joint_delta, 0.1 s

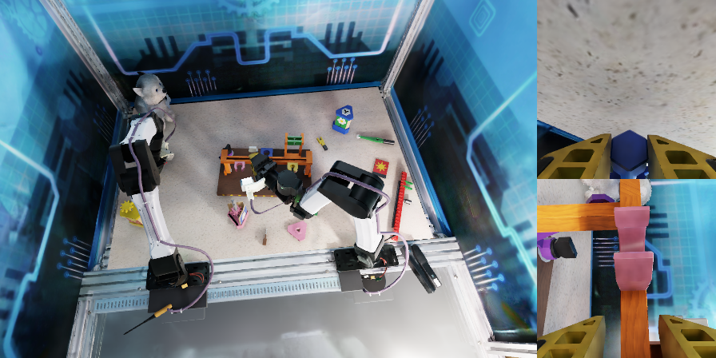R joints 51 111 36 73 15 -89, 332 34 145, 80 59 -2, 3 0 100, 31. L joints 8 136 107 -77 -26 40, 381 435 29, -29 42 -86, -62 -77 -16, 19. Camera -185 9 982, 46 -2 -89, -9 -100 -2

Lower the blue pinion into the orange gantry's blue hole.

R500500500500500500501 L493480537446506499481
